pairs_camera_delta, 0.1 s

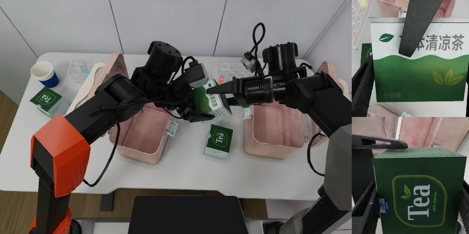R 106 -50 621, -86 7 51, 51 30 81, 70. L 75 -39 612, 83 7 55, 21 87 -44, 86. Camera 776, 2 -46 -89

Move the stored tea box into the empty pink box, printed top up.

R: position x=+0 y=+0 z=+0 grip=-4 | L: position x=+0 y=+1 z=+1 grip=+15
